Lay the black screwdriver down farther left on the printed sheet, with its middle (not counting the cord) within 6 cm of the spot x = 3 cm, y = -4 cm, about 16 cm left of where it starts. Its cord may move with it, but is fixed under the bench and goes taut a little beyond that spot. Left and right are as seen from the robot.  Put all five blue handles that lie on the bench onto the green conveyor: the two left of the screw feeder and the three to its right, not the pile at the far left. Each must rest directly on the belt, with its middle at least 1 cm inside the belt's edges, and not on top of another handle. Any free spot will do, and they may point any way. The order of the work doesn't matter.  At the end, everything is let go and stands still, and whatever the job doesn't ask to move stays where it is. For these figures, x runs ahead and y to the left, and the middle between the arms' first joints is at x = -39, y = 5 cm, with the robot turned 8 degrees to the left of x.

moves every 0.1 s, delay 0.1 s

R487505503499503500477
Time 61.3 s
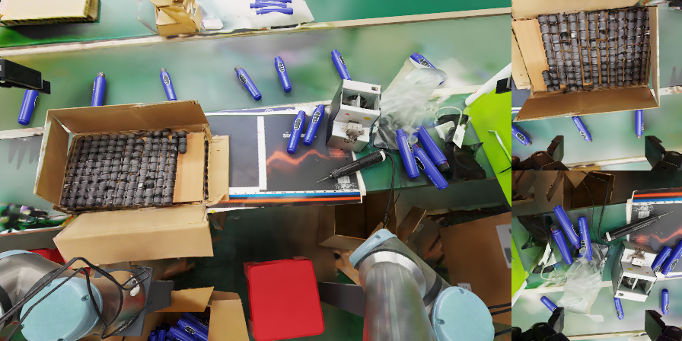C567 R617584327501587549400499504087 L394589333500589545400498502087

R474510505499506501477
R460530508498513502477
R450549510497519503490
R447571510495527504491
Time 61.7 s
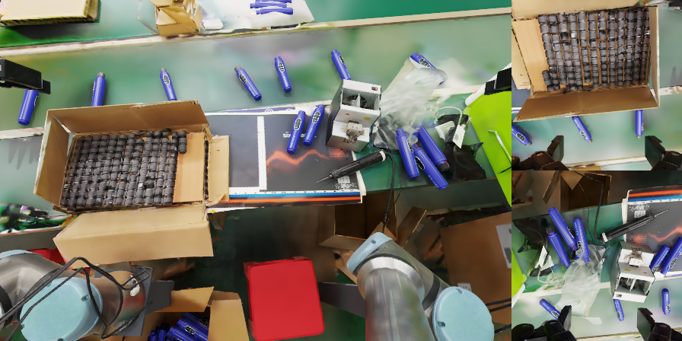C567 R612587328503588548400498509069 L394589333500589545400498502087

R447587510494534505500
R451598508493540505500
R454605507493544506500
R458609506492546506500
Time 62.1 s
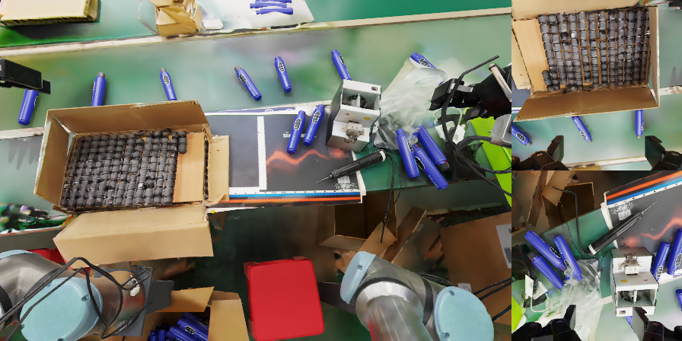C567 R599606330511590541406495535064 L394589333500589545400498502087

R461611505492547506500
R464612505492546505500
R466613505492545505500
R470612505493541505500
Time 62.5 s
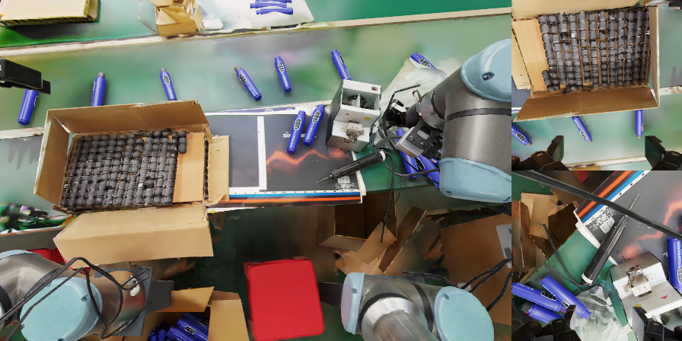C567 R590633332519594529427494568064 L394589333500589545400498502087

R474611505494538504500
R482598505495530503500
R490586504496524503500
R495560503497516502500
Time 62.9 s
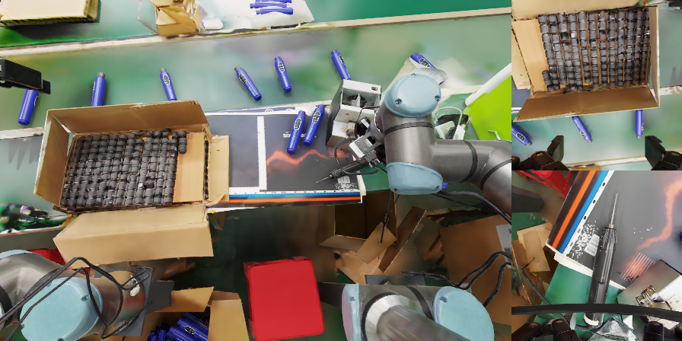C567 R584659334523596517452496588064 L394589333500589545400498502087

R498539502498509501500
R499521501499505501500
R500511500
R500505500
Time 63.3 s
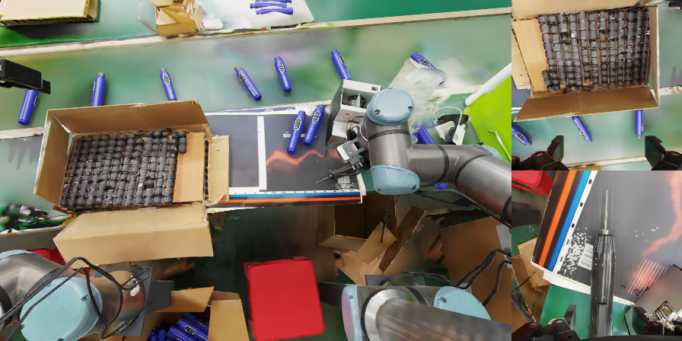C567 R583670334523596513461497592064 L394589333500589545400498502087

R500503500
hold
hold
hold
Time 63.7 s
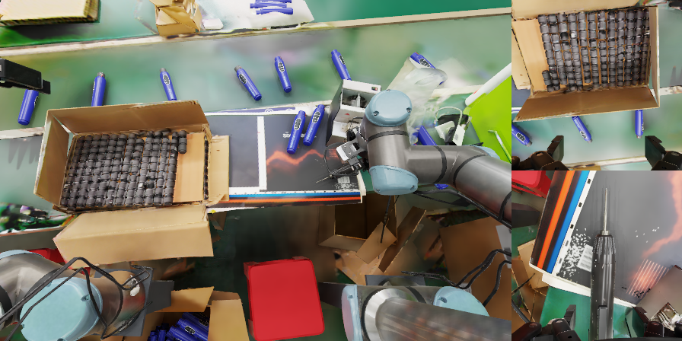C567 R583671334523597512462497592064 L394589333500589545400498502087

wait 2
R503511501
R505523503
R508532504
R509537505
R508535504
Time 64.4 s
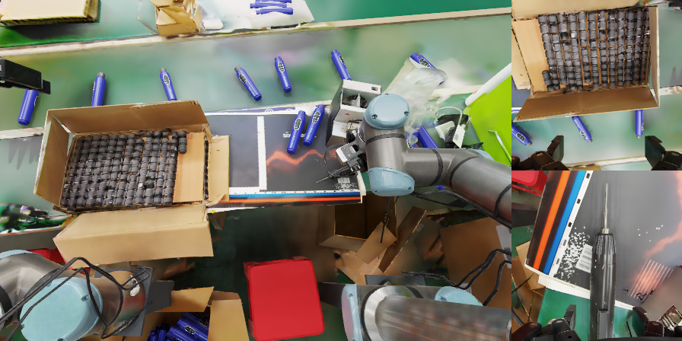C567 R584676335523597512462497592064 L394589333500589545400498502087

R508532504
R506526503
R505522503
R504515502
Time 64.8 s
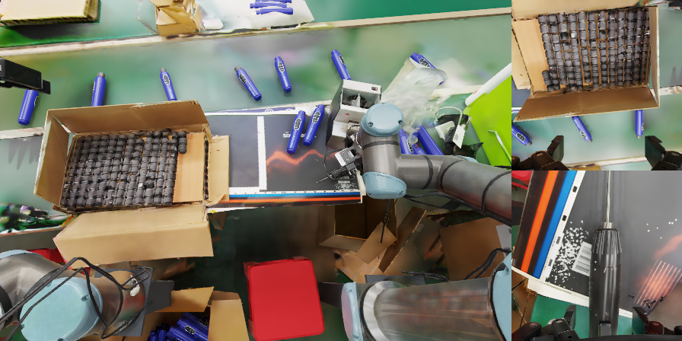C567 R586683336523597512462497592064 L394589333500589545400498502087

R502510501
R501506500
R501503500
hold
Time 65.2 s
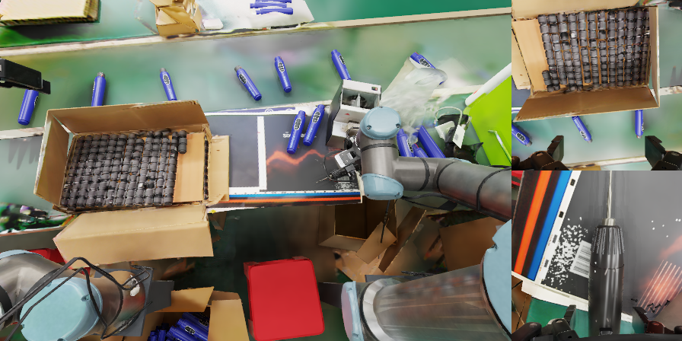C567 R587686336523597512462497592064 L394589333500589545400498502087

hold
hold
hold
R499499500500500499460
R499499500500500499460
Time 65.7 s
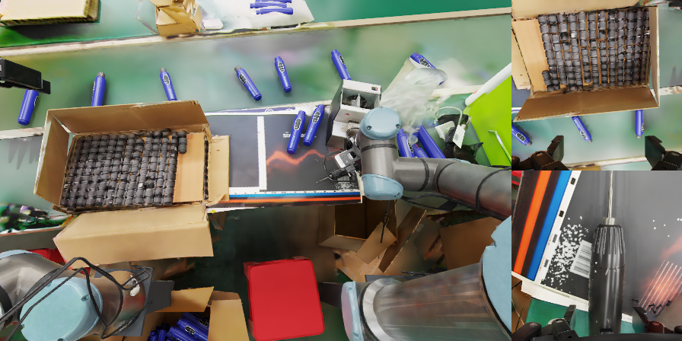C567 R587687336523597512462497592064 L394589333500589545400498502087

R499499500500500499460
hold
R492491500500502500460
R484484499500504500464
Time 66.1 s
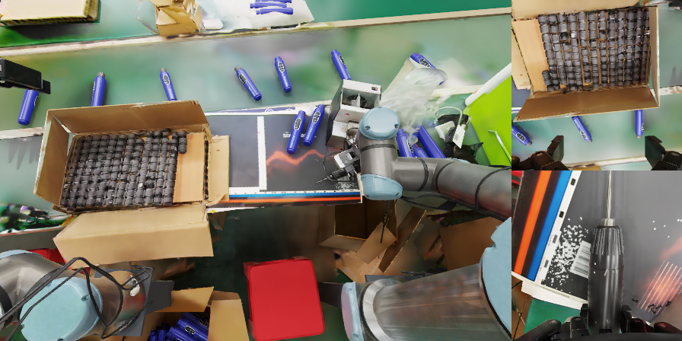C567 R587686336524596512462498592037 L394589333500589545400498502087

R464480498499510500463
R447478497499515500463
R432484495499519500490
R422490494499522500490
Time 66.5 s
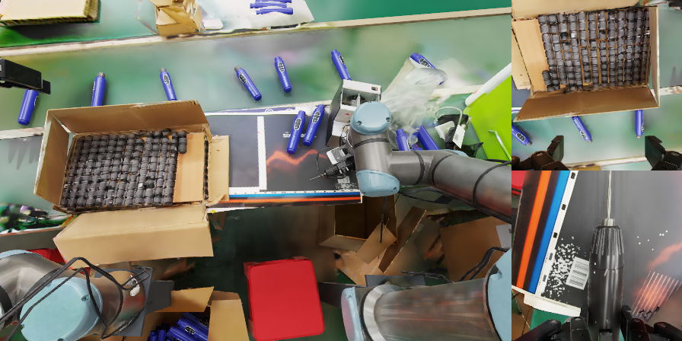C567 R579683336524596510468499595037 L394589333500589545400498502087

R424498494499521499490
R429505494499519499490
R442509495499516499490
R453513496499513500490
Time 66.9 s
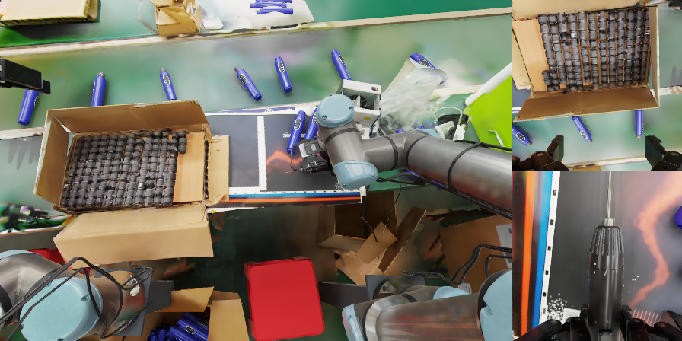C567 R562681335526596504485500599037 L394589333500589545400498502087

R467514498499509500490
R477514499500506500490
R486511499500504500514
R492509500500502500512
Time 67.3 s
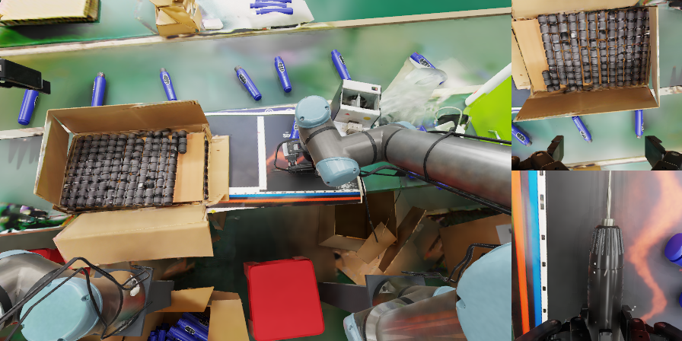C567 R552685334527596502493500600037 L394589333500589545400498502087

R496505500500501500512
R498503501500501501512
R499501501500500501510
hold
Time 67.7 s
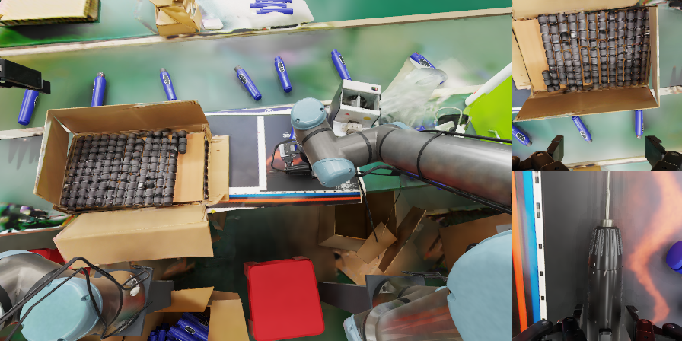C567 R551686334527596501495500600049 L394589333500589545400498502087

hold
hold
hold
hold
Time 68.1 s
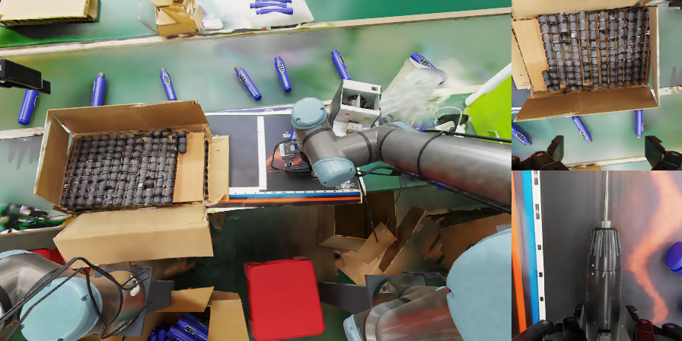C567 R551686334526596501495500600049 L394589333500589545400498502087

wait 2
R511491500500496499500
R522482501500492499500
R543469501500483499500
R561459499500475499500
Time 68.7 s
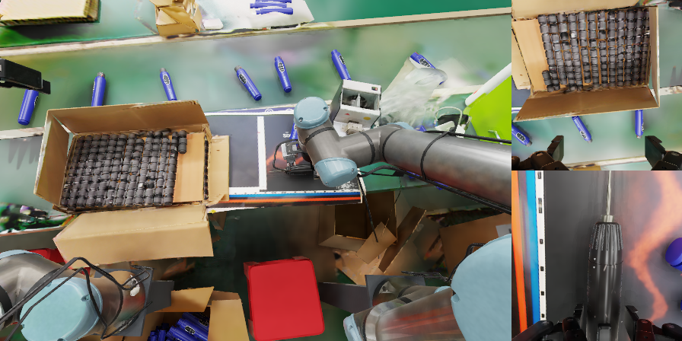C567 R553685334526596502492500600049 L394589333500589545400498502087

R575456495500466499500
R585456491501459499500
R588461487501455499500
R587466484501452499500
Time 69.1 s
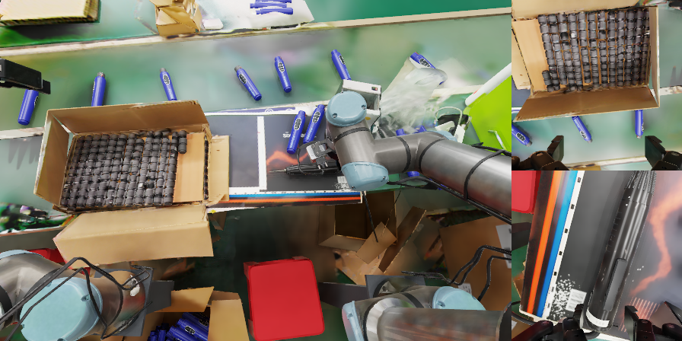C567 R570675333525596508467501594049 L394589333500589545400498502087

R585471481501451498500
R583475480501450498500
R581479478501450498500
R580482478501450498500
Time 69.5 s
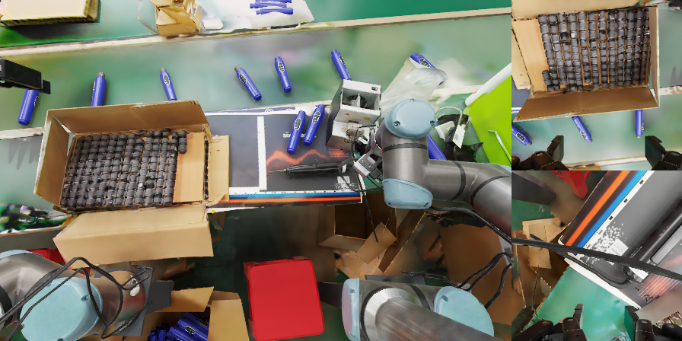C567 R590667329520596518432500574049 L394589333500589545400498502087

R580484477501449498500
R581486476501449498500
R584488475501448498500
R588490474501447498500
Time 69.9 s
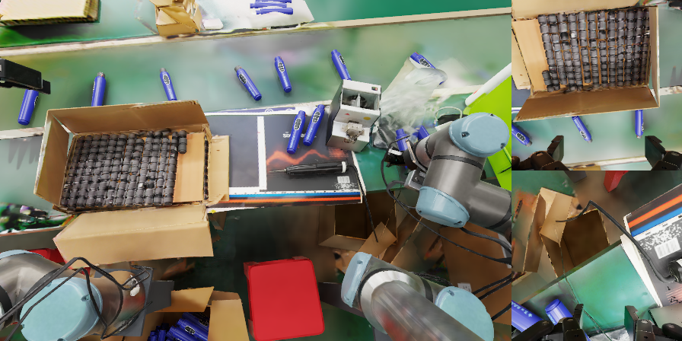C567 R608664324513596525410501543049 L394589333500589545400498502087

R594494472501446498500
R601497471501444499500
R606507472502446499500
R610515474502447499500
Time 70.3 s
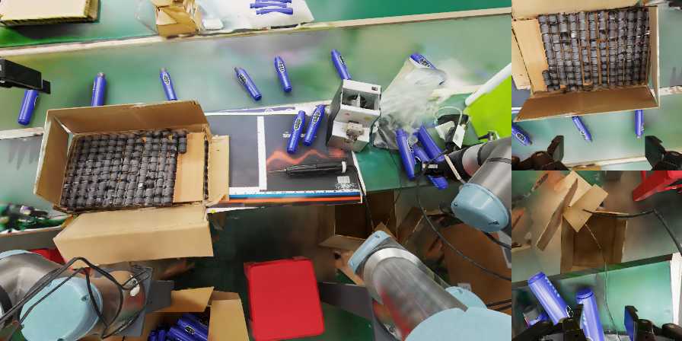C567 R626662319504596527400502507049 L394589333500589545400498502087

R597527481502454499500
R582537487502461499500
R559532492502472500500
R536524496501483500500
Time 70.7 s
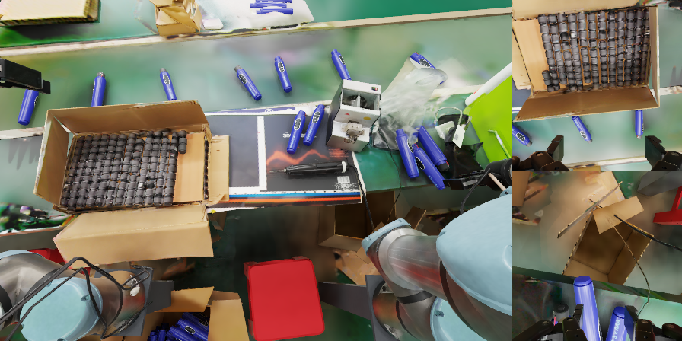C567 R647667315494596527404502471049 L394589333500589545400498502087

R519514498501491500500
R509507499500496500500
R505503500
R502501500
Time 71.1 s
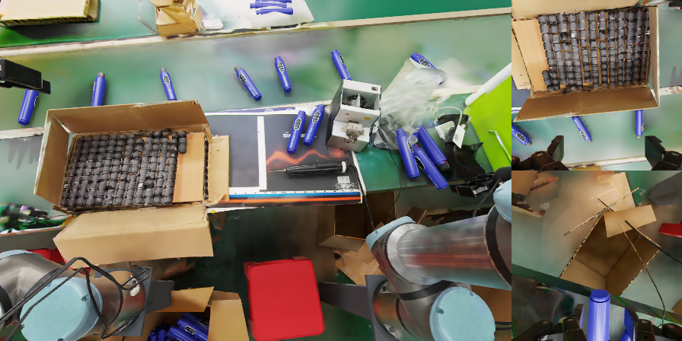C567 R654672314491596527408503460049 L394589333500589545400498502087

hold
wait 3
R499511503501500500500
R499523506501500501500
R498533509
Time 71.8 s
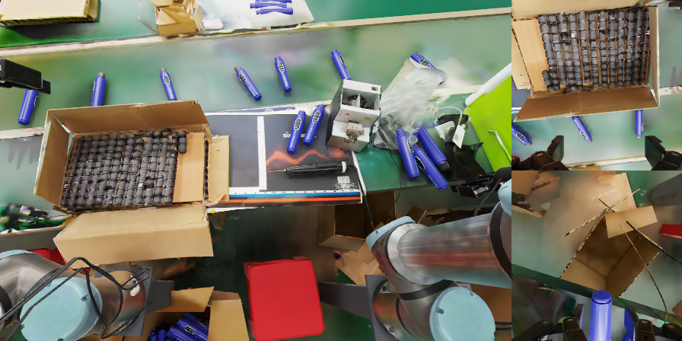C567 R655673314491596527408503460049 L394589333500589545400498502087

R496538511
R496536510
R495533509
R495527508
